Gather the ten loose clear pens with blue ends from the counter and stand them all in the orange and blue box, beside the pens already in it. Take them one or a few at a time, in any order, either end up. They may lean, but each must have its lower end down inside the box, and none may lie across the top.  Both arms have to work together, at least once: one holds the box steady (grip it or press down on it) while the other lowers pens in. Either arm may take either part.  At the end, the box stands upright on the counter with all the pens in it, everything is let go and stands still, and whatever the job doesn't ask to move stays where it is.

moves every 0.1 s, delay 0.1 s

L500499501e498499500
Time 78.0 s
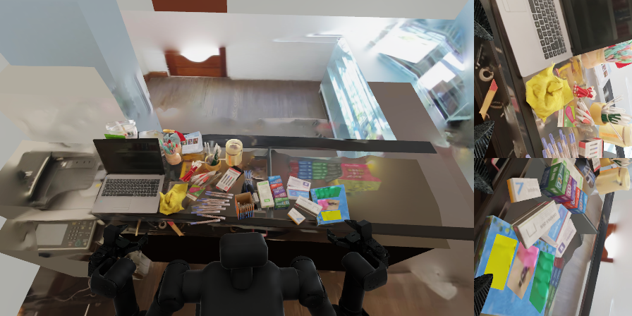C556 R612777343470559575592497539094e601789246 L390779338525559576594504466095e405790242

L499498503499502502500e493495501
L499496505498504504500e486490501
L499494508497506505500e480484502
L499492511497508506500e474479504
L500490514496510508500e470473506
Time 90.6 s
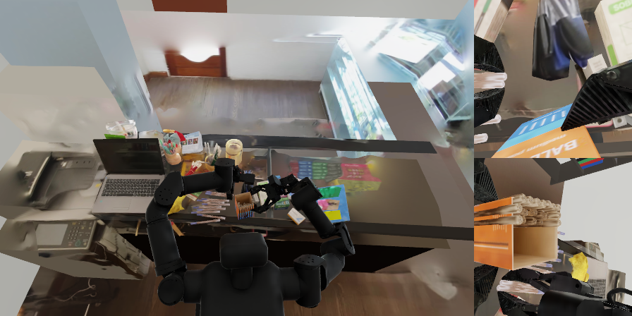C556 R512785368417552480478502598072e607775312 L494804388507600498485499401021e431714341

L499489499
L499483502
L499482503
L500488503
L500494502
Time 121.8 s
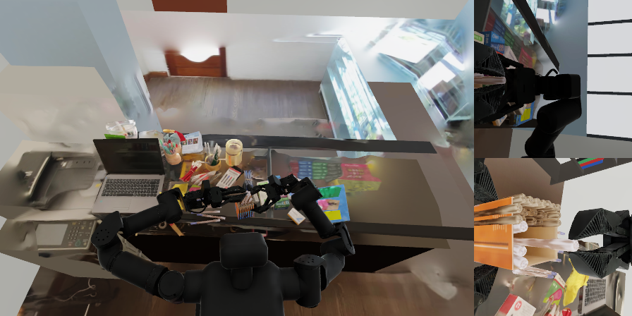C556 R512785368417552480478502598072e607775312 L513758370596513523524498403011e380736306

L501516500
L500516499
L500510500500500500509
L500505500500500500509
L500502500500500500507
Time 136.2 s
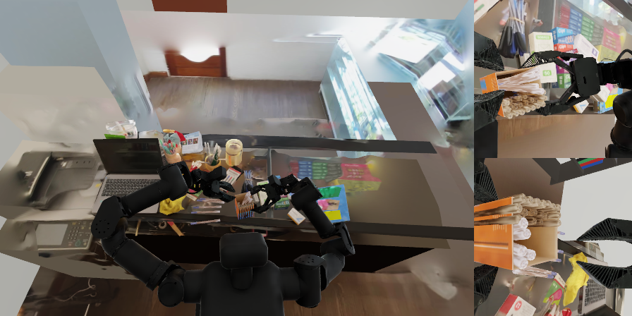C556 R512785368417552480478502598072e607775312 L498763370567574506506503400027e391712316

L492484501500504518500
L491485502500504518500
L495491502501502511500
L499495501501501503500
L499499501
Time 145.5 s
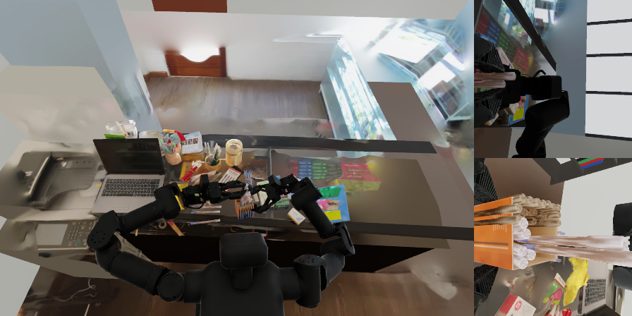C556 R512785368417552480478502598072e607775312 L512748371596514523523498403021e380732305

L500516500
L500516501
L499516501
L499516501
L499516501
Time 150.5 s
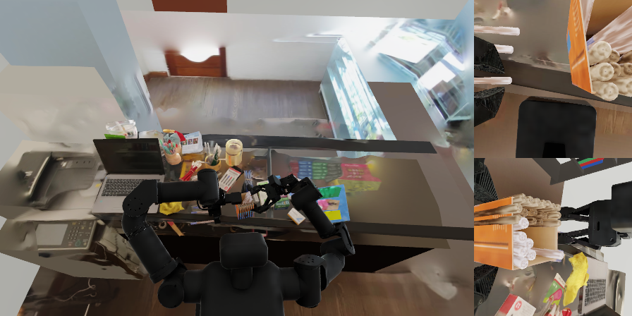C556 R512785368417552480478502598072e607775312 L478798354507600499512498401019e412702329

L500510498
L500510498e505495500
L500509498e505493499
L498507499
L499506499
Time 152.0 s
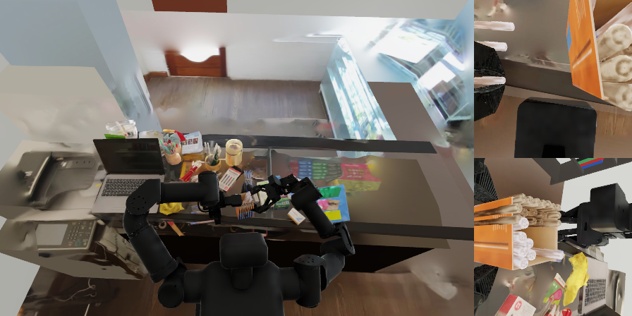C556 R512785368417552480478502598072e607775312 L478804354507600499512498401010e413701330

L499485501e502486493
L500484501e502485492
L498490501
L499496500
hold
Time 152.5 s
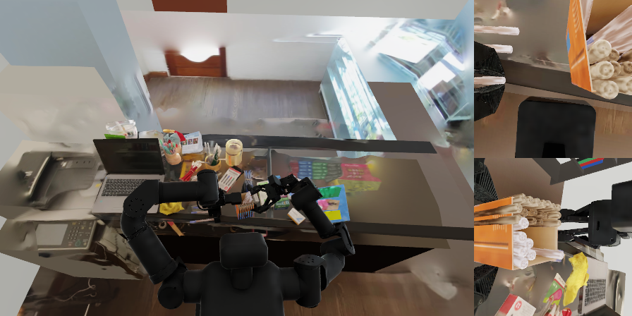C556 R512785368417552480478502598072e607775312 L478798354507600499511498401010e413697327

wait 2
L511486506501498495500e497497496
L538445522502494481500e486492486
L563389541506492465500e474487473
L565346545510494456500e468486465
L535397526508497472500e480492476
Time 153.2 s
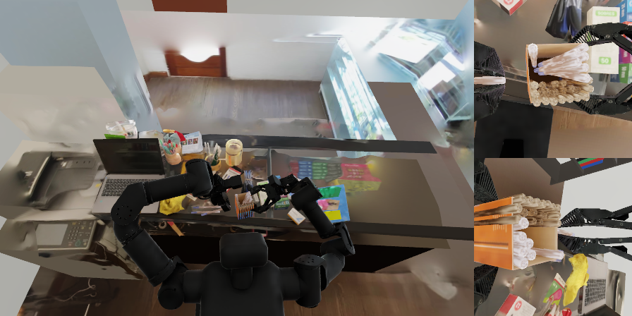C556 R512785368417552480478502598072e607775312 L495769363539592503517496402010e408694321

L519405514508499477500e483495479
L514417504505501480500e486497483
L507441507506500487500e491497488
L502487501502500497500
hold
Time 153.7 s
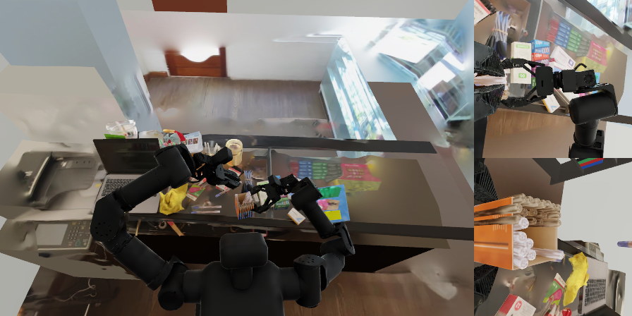C556 R512785368417552480478502598072e607775312 L504731369567573512517500402010e399692312

hold
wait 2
L503499501501499491500
L506498502503498483500
L505502502502498481500
L507503500502499481500
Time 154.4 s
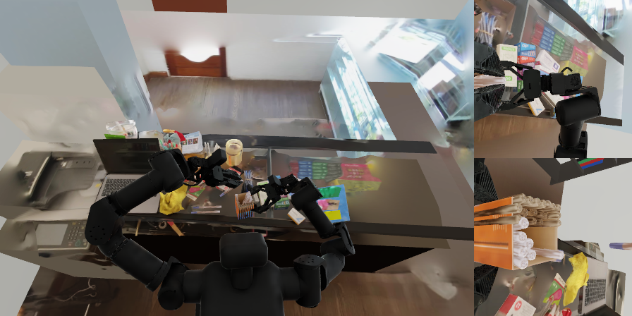C556 R512785368417552480478502598072e607775312 L506729370578561516519501402010e393699310

L507503500502499480500
L506504500502498480500
L506504501502498481500
L506505501502498481500
L505510500501499484500
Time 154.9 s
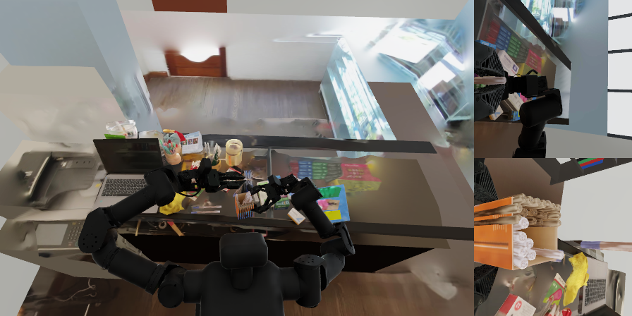C556 R512785368417552480478502598072e607775312 L510727371594528522522500403010e382715305

L504516499500499488500
L503518500500499494500
L501519499
L500517499
L500517500
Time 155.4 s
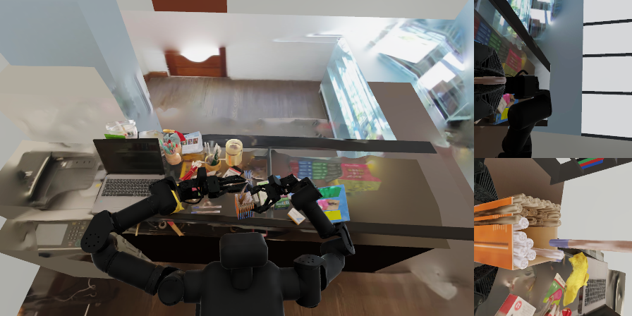C556 R512785368417552480478502598072e607775312 L511733371596513523524498403010e380724304

L501518500
L501518500
L500518499
L500517499
L500517500
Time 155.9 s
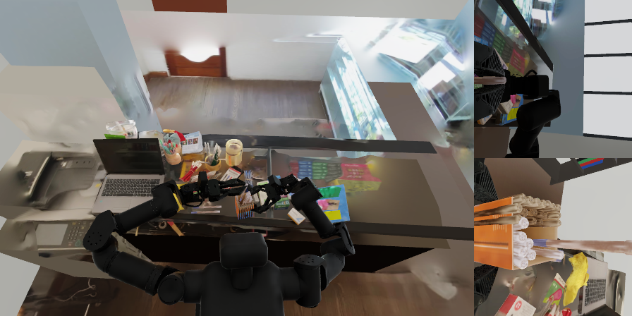C556 R512785368417552480478502598072e607775312 L511741371596513523524498403010e379727304

L501517500
L501518499
L500517499
L500517499
L501517499
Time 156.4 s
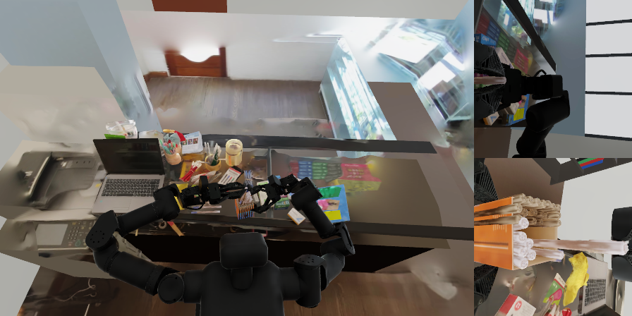C556 R512785368417552480478502598072e607775312 L511748370596513523524498403010e379730304

L501518500
L500518500
L499518501
L500518501
L500517501
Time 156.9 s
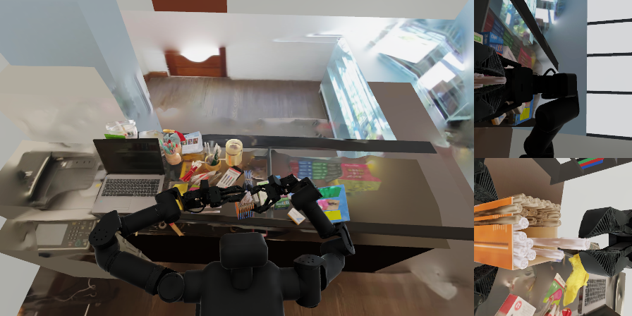C556 R512785368417552480478502598072e607775312 L512756370596513523523498403010e380732305

L500517501
L500518501
L500518500
L499512500499500500509
L499506501499500500509
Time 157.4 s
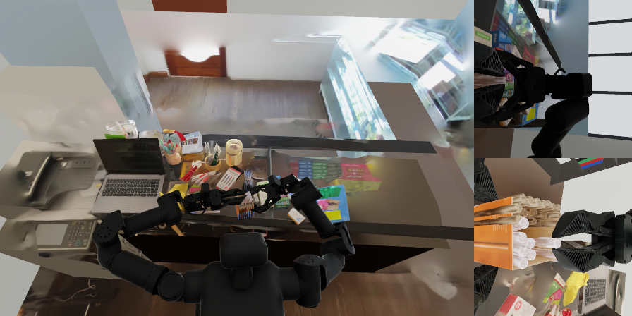C556 R512785368417552480478502598072e607775312 L512763370596513523523498403011e380735306

L500502501500500500507
hold
L500502500
L500502501
hold
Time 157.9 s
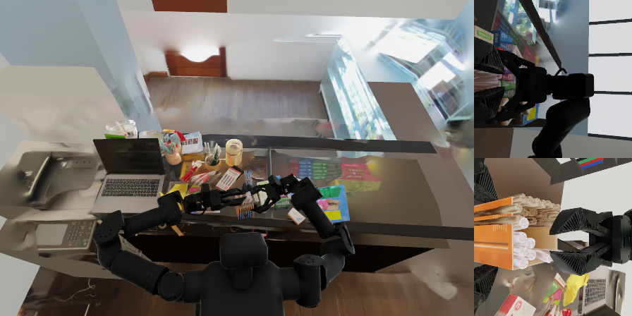C556 R512785368417552480478502598072e607775312 L512763370596513523523498403018e380735306

L494500499499501508500
L489500498498502516500
L486493498499503518500
L488490498500504517500
L493490500501502510500
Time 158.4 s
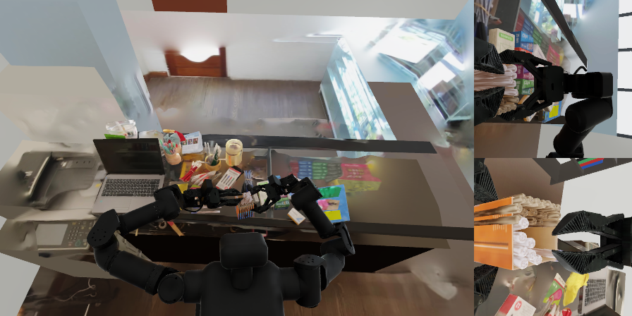C556 R512785368417552480478502598072e607775312 L507766369592535519521498402018e380728305

L494491501501501509528
L491497499499502512528
L492492500500502512521
L493491501500502511508
L494492500500502510500
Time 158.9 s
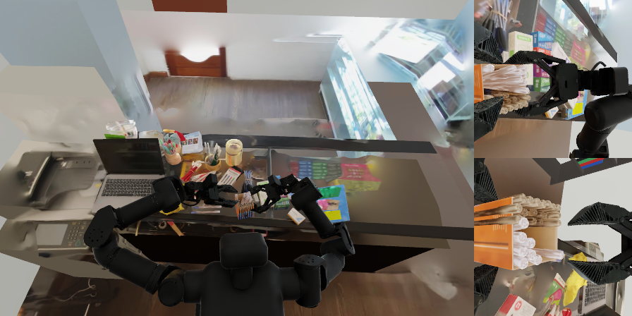C556 R512785368417552480478502598072e607775312 L503764368583553515517500402045e382720307

L495492501500502509500
L496493500500502508500
L494490500500502512500
L492488499499502516500
L493483501500503518500
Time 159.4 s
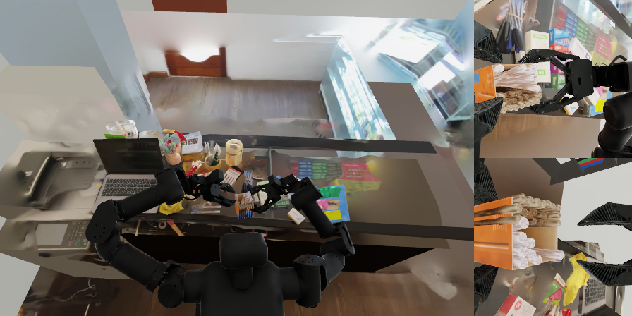C556 R512785368417552480478502598072e607775312 L499763367571569510514500401046e388711311

L492484501499503518500
L496488502500502510500
L500493502501500503500
L500498501
hold
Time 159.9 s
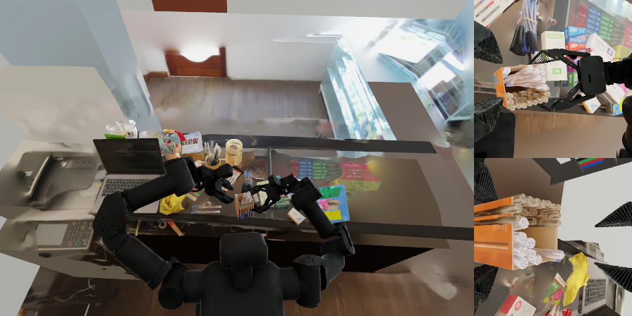C556 R512785368417552480478502598072e607775312 L497759367557582507511501401046e397699315

hold
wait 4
L496514501499501504500e505499504
L486549503497503516500e519497517
L470585504495504529500e535497530
L457599500494505535500e545499535
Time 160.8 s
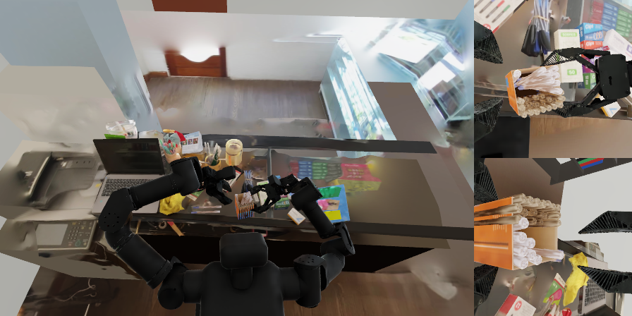C556 R512785368417552480478502598072e607775312 L492770369544590505508502400046e401698319

L453585499495506533500e543502530
L464554499497504523500e531503520
L484523499498501510500e513502509
L496506500
hold
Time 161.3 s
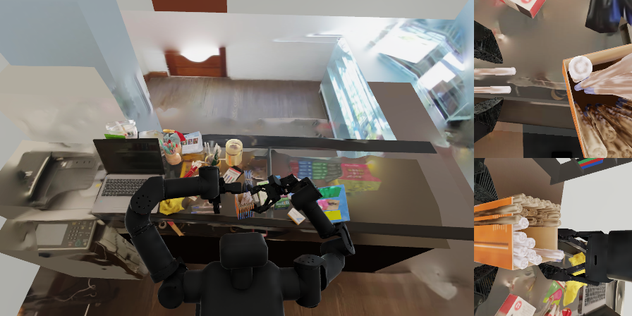C556 R512785368417552480478502598072e607775312 L477798369506600498502498400046e417698330

hold
hold
L500506499
L500510500
L500510499
L499510499
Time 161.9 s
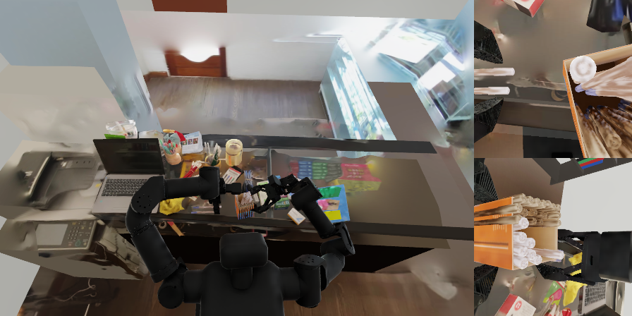C556 R512785368417552480478502598072e607775312 L477801369506600498502498400046e417699330

L500509499
L500509498
L500507498
L500505498
L500503498
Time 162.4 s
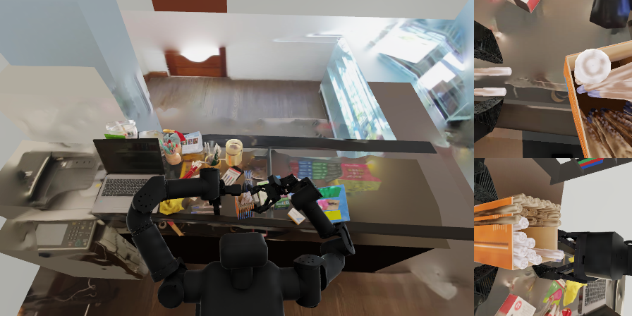C556 R512785368417552480478502598072e607775312 L477804369506600499502498400046e417701331

L500502499500501500470
L500501499500501500470
L500501499500500500477
L500501499500500500492
hold
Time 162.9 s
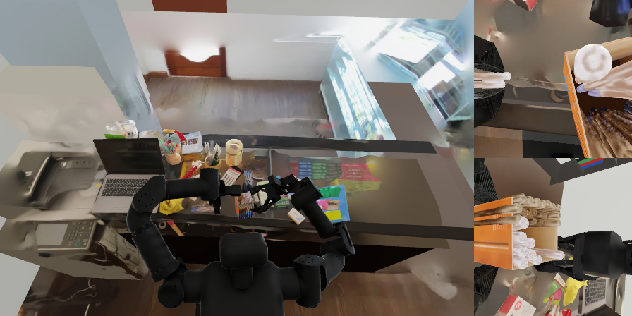C556 R512785368417552480478502598072e607775312 L477804369506600499502498400021e417701331

L500501499500500500495
L500501499500500500495
L499495499500500500505
L499489499
L499484501
L499483502
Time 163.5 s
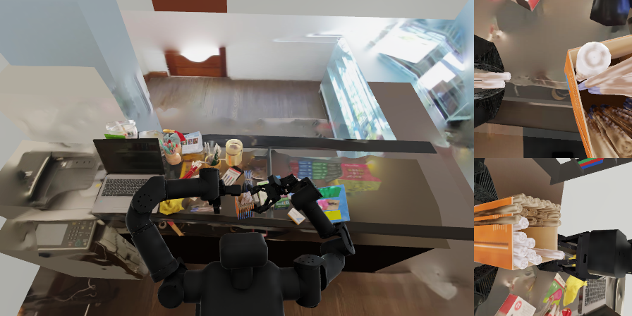C556 R512785368417552480478502598072e607775312 L477802369506600498502498400021e417700331

L500488502
L500494502
L500498501
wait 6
L509489500500499494500e493499496
L528460501500495481500e476497484
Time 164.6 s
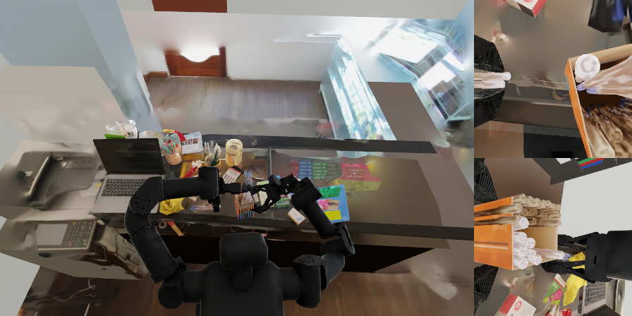C556 R512785368417552480478502598072e607775312 L477798369508600498502498400021e414698328

L547418504502492466500e458496470
L554378509506491455500e448498458
L543355507509492453500e448503452
L524361501511494459500e457507456
L509403498509496473500e473507470
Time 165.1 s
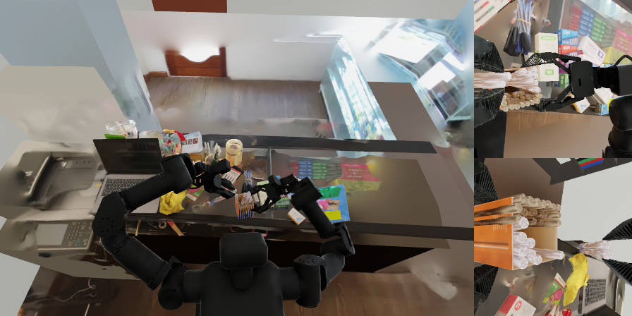C556 R512785368417552480478502598072e607775312 L499748369567574508513499401021e396698313

L501459499504498489500e489503488
L500492499
hold
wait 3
L506499501500499493500
L512499502501498485500
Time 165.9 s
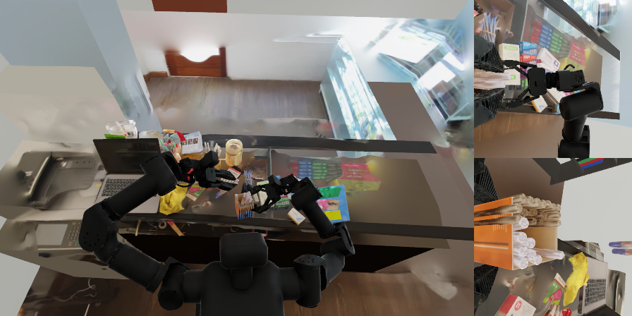C556 R512785368417552480478502598072e607775312 L500730369579560514516502401021e389701306

L513503501501497482500
L513504500501497482500
L514504500501498483500
L514505500500498483500
L513507500500498483500
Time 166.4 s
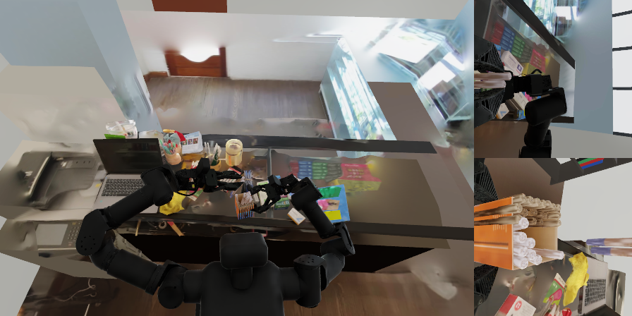C556 R512785368417552480478502598072e607775312 L508728370593531520521501402021e382713303

L512509500500498484500
L507515499499499491500
L503520498498500497500
L501517500
L501518500
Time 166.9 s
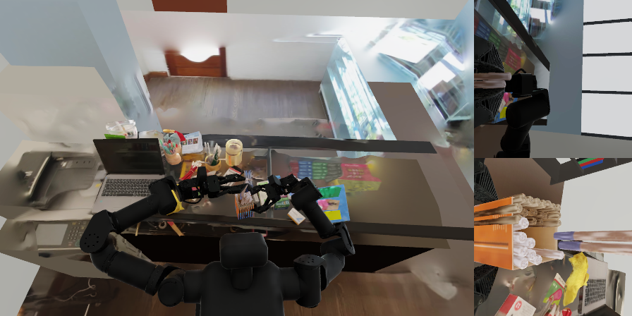C556 R512785368417552480478502598072e607775312 L512732370596514523523498403021e380722303

L500517500
L500517499
L500517500
L500517500
L500517499
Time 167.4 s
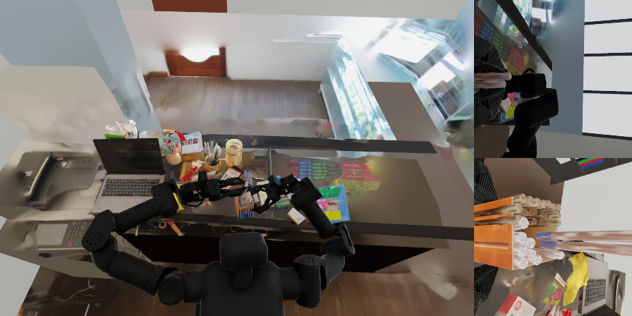C556 R512785368417552480478502598072e607775312 L512739370596513523523498403021e380725304

L500517499
L500517499
L499517500
L499517499
L499517499
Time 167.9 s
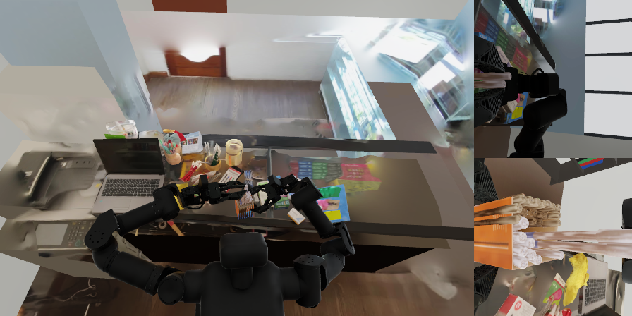C556 R512785368417552480478502598072e607775312 L512746370596513523523498403021e379727304

L500517500
L500517500
L500517500
L499517500
L499517500
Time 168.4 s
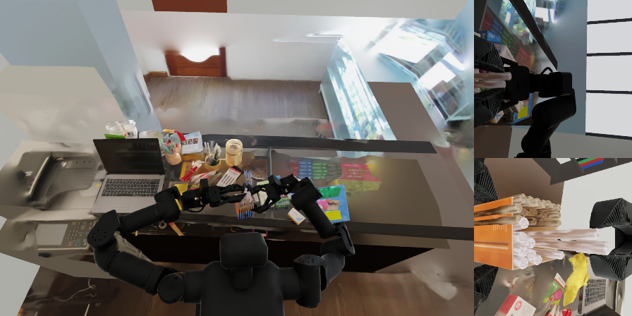C556 R512785368417552480478502598072e607775312 L512753369597513522523498403021e380730305

L499517501
L499517501
L499517501
L499518501
L500518500
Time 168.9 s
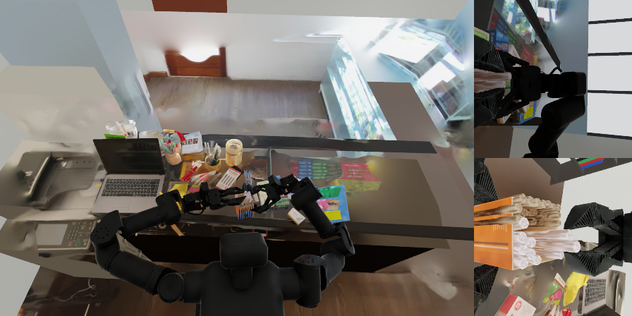C556 R512785368417552480478502598072e607775312 L511760369597513522523498403021e380732305

L500512500500500500514
L500506500500500500510
L499502501500499500507
L499502501
L500502499
